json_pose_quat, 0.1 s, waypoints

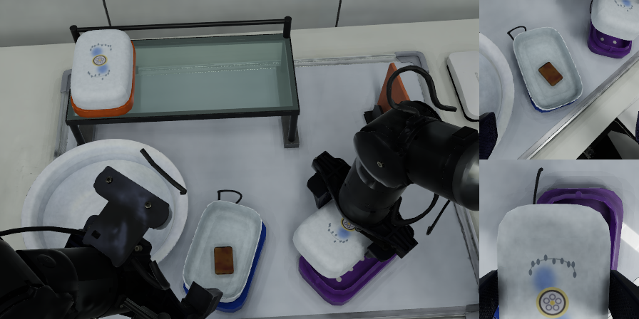R 291 -136 93, 9 4 -99, -79 -60 -10, 76. L 206 73 186, 35 -43 -83, -63 -77 13, 100. Camera 2 7 729, 52 -2 -85, -5 -100 -1
{"right": {"position": [0.291, -0.136, 0.093], "rotation": [0.037, -0.894, 0.444, -0.034], "gripper": 0.076}, "left": {"position": [0.206, 0.073, 0.186], "rotation": [0.156, 0.907, -0.302, 0.247], "gripper": 0.100}}

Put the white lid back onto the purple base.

{"right": {"position": [0.287, -0.149, 0.080], "rotation": [-0.007, -0.897, 0.439, -0.045], "gripper": 0.071}, "left": {"position": [0.208, 0.072, 0.183], "rotation": [0.127, 0.887, -0.355, 0.266]}}
